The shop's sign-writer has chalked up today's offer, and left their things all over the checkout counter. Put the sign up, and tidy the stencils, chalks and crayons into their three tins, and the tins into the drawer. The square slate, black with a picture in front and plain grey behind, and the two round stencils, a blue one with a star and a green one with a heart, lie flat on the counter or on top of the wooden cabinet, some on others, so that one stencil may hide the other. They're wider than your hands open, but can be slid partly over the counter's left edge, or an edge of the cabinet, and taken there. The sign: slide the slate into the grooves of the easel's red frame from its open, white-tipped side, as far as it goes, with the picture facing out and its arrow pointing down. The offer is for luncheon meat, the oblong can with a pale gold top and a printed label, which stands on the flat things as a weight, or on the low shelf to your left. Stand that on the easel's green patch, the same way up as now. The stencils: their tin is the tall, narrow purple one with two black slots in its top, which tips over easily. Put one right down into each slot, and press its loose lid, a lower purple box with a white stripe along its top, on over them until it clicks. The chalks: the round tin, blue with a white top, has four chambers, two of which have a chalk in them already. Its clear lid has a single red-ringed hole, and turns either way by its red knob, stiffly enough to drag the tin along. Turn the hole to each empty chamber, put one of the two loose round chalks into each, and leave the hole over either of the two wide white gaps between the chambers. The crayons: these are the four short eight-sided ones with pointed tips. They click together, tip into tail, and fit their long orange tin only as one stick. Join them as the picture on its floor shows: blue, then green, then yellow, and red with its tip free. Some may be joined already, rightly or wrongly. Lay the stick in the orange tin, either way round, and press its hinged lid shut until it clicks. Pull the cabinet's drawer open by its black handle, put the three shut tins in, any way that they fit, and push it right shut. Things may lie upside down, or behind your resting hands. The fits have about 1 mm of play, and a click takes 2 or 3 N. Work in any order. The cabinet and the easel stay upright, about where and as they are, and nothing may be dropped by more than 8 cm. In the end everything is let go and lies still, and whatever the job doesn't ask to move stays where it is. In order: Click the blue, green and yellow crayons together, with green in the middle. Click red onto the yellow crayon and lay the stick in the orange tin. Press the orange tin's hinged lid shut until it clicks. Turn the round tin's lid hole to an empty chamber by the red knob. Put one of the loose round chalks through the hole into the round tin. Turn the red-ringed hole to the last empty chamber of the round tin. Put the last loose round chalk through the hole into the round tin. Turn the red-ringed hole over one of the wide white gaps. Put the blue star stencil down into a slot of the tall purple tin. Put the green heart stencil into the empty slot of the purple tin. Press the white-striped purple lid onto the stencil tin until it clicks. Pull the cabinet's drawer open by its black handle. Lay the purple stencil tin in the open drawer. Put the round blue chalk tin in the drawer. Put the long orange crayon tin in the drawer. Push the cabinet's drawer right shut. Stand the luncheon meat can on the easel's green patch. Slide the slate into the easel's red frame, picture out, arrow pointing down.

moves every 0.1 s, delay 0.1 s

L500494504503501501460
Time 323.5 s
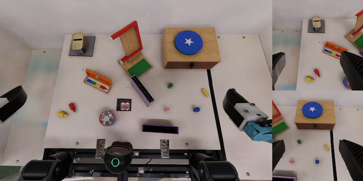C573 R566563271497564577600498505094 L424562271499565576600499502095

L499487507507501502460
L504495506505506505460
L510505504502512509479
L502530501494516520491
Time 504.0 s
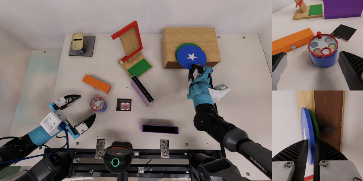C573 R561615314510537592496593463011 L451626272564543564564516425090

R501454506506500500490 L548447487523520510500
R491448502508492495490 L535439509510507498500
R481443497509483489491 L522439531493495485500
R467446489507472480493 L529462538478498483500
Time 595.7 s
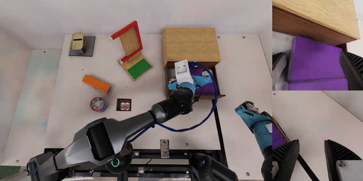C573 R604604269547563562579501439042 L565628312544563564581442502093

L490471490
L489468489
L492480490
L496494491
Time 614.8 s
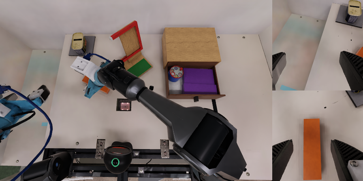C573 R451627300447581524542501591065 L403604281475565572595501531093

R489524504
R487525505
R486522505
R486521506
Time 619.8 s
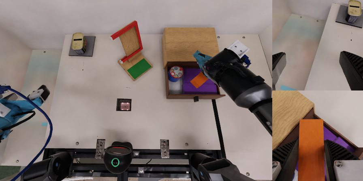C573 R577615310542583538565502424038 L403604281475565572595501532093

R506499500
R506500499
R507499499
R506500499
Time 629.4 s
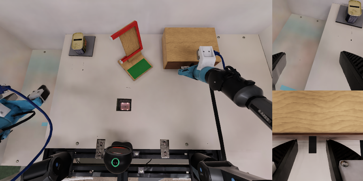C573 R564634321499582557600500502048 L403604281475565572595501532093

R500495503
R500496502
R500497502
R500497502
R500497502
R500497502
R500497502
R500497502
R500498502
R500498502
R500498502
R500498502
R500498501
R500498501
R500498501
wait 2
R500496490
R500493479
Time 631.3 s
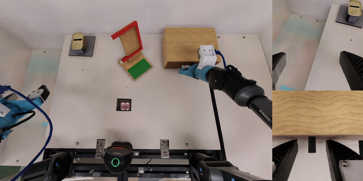C573 R564632321499582557600500502048 L403604281475565572595501532093

R500492470
R500500461496501500500
R500512464492501500500
R500519471491501499500
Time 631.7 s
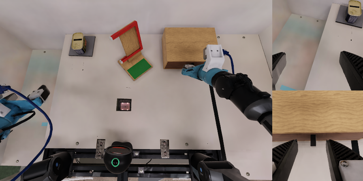C573 R565623317498576565600502500048 L403604281475565572595501532093

R500522477490500499500
R500523479490499499500
R499522480490499498500
R499522480490498498500
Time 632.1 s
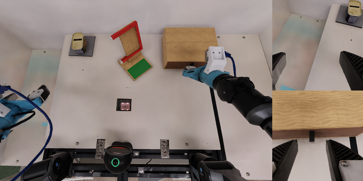C573 R565624316499577564600501500048 L403604281475565572595501532093

R499519483492499499500
R500513489495499499500
R499507495
R499503498
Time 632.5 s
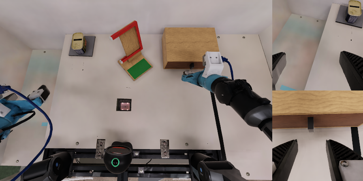C573 R565628312500581559600500500048 L403604281475565572595501532093

R499502500
hold
hold
hold
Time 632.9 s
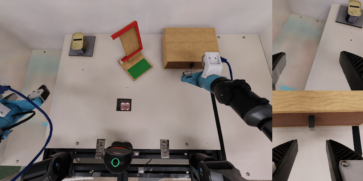C573 R565629311500581558600500501048 L403604281475565572595501532093

hold
hold
L507503517498502500486
L513507533497504499486
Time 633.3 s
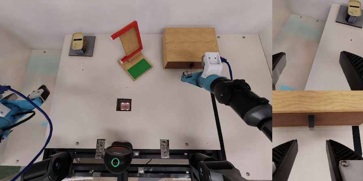C573 R565629311500581558600500501048 L404603282476565572595501531088

L521511557495505499492
L525515571494507499500
L529516580493507499500
L530518581492508499500
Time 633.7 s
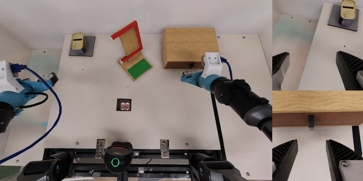C573 R565629311500581558600500501048 L410609303482572567597502525080

L530516581492508499500
L530517580492508499500
L529518573491508499500
L528519566491507499500
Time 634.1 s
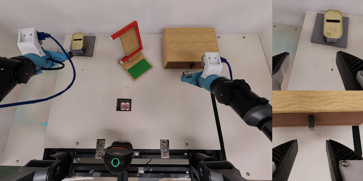C573 R565629311500581558600500501048 L419613332488576564599502516080

L524518553492506499500
L520516542493505499500
L513511523494503499500
L508508508496502500500
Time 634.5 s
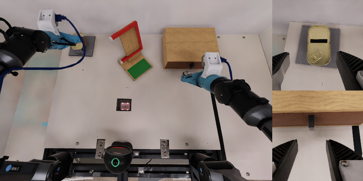C573 R565629311500581558600500501048 L424618348492580559599501511080

L505505499497501500500
L504505497
L503504497
L503504498
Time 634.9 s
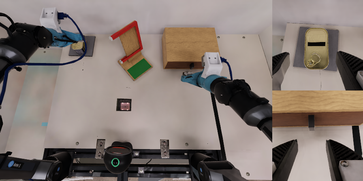C573 R565629311500581558600500501048 L425618349493581559599502510080

L503504498
L502502499
hold
hold
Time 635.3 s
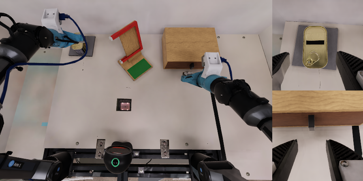C573 R565629311500581558600500501048 L426619348493582557600502510080

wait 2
L500508504
L500517507
L500523510
L500525512501501500500
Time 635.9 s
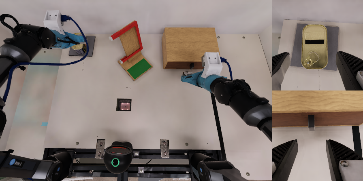C573 R565629311500581558600500501048 L426623349493582556600502509080

L499524512
L499523512
L498515509
L497506506
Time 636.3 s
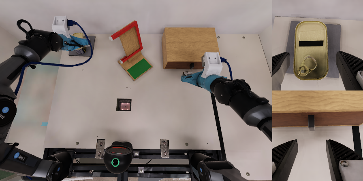C573 R565629311500581558600500501048 L427632352494583556600501508080

L497499504
L496496504
L496497503
L496497503
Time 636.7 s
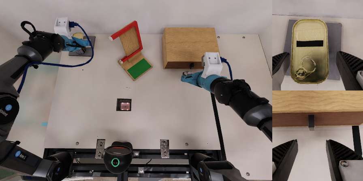C573 R565629311500581558600500501048 L427632352494583556600501508080

L497497502
L498498501
L498499500
hold
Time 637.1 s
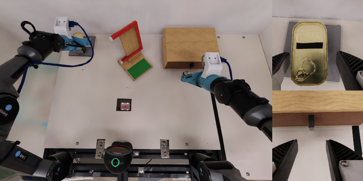C573 R565629311500581558600500501048 L427632353494582557600501509080

L499499500500501500461
L499500499500501500461
L500500499500501500475
L501500499500501500489
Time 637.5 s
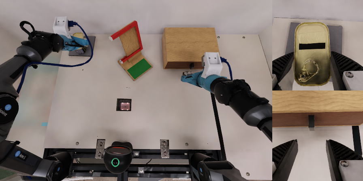C573 R565629311500581558600500501048 L426632353494582557600501508053

L502500499500500500489
L501500500500500500489
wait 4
L501488497
L501477494
L507469479500503500490
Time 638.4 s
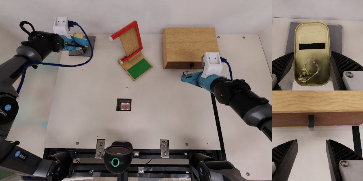C573 R565629311500581558600500501048 L426631352494582556600502508053

L514461467501506500490
L524464458502509500490
L531470454503510499490
L536478452502512499490
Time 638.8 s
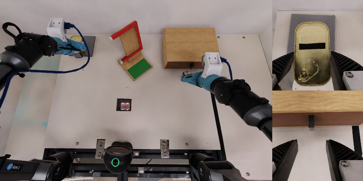C573 R565629311500581558600500501048 L429623340497584555600502503053

L537482453503512499490
L539484456504513499490
L540485458504513499490
L543486460504514499490
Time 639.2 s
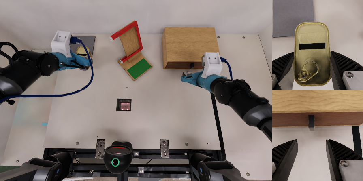C573 R565629311500581558600500501048 L441621323504584554599502490053

L545488461504515498490
L549489463504516498490
L551491465504516498490
L555492469504517498490
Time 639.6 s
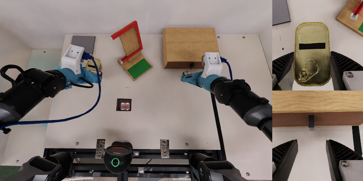C573 R565629311500581558600500501048 L457620306515584552596501471053

L557492473504518498490
L559493481504519498490
L562494488504520498490
L564496502504520498490
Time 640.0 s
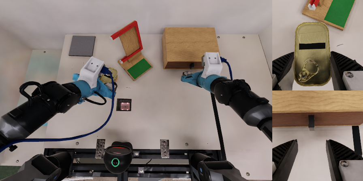C573 R565629311500581558600500501048 L474620297525584548588501452053

L566498513503520498490
L562498528504517498490
L557498537504516497490
L547499547503512497490
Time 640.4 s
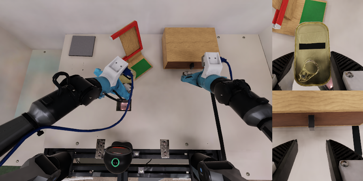C573 R565629311500581558600500501048 L491623302533584543578501437053

L539499552503510498490
L525500549502506498490
L516500545502503499490
L509498528
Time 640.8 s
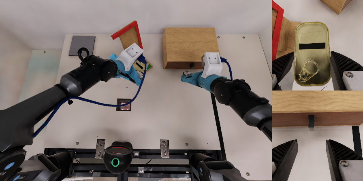C573 R565629311500581558600500501048 L502626319539583540570502429053

L506495515
L505493506
L506492503
L506492504
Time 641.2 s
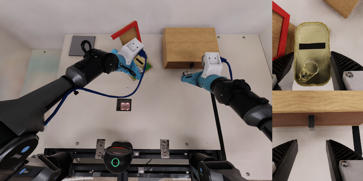C573 R565629311500581558600500501048 L502627322538583540570502429053

L505493503
L504495501
L502498500
hold
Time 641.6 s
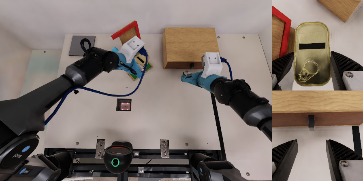C573 R565629311500581558600500501048 L503625323540582541570502429053

hold
L501505499
L501509498
L501513498
L500516498
L499518499
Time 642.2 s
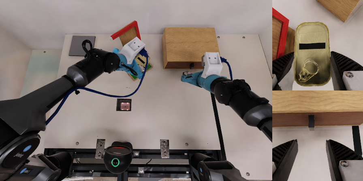C573 R565629311500581558600500501048 L504627322540582541570501429053

L499518500
L499512500
L499507500
L499503500
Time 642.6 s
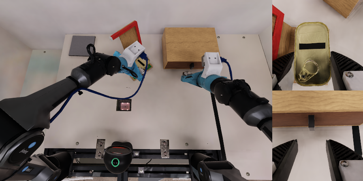C573 R565629311500581558600500501048 L504631322540582541570501429053

L498503500
L498503499
L499503499
L499503499
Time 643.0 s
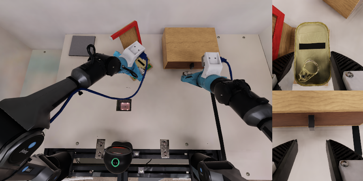C573 R565629311500581558600500501048 L504631322540582541570502429053

L498503499
L498503499
L499502499
L498502499
L499502499
L499502499
L499502499
L499502499
L499502499
L499502499
L499502499
L499502499
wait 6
L499501499499501500514
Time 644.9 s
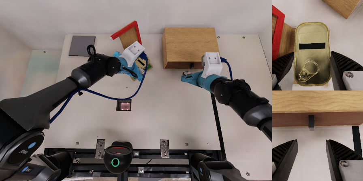C573 R565629311500581558600500501048 L504631322540581542570502429053

L499501499499501500508
L500501499499500500505
L501498501
L501498502
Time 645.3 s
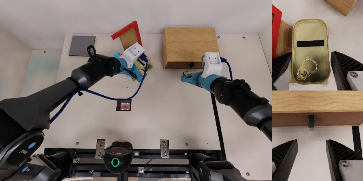C573 R565629311500581558600500501048 L504632321540582540569502428061

L501498502
L498485499
L494473496
L490462493
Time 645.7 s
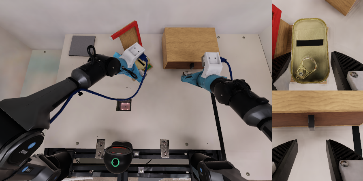C573 R565629311500581558600500501048 L503631320540583539570500428061

L489454493
L492465497503501500500
L495479499
L498490501
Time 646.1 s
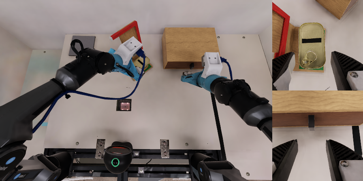C573 R565629311500581558600500501048 L501620318541582539570500428061

L499493501
L499493502
L499493503
L499493502
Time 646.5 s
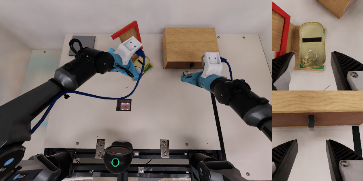C573 R565629311500581558600500501048 L500620318540583539569501428061

L500494502
L500497501
hold
hold
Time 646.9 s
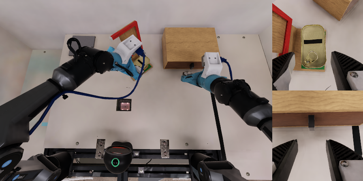C573 R565629311500581558600500501048 L500619319540582540569502428061

hold
L490496490500499500532
L481491479500499500532
L457490484499496501520
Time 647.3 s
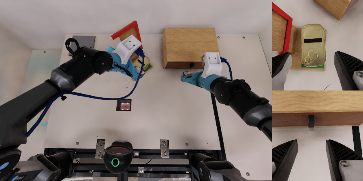C573 R565629311500581558600500501048 L499618317540582541569502428081

L439491495499493502500
L428498514498488504500
L427504525497484504500
L430509535496481505500
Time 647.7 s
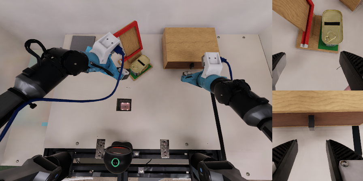C573 R565629311500581558600500501048 L477613319533583545578503437093

L432511541496479506500
L435515548496476507500
L437520550495475508500
L439524552495473508500
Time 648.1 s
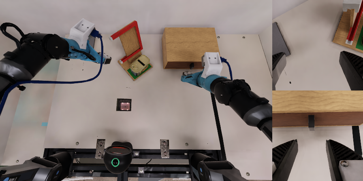C573 R565629311500581558600500501048 L454615334514586549591508460093

L442526552495471508500
L449529550495472507500
L456531548495473507500
L471533538495479505500
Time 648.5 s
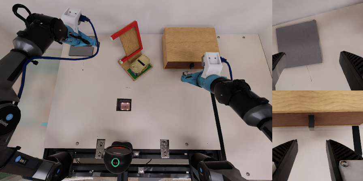C573 R565629311500581558600500501048 L436622352492588547598515490093

L483535530496484504500
L493527515497491503500
L498518506497496502500
L501510500
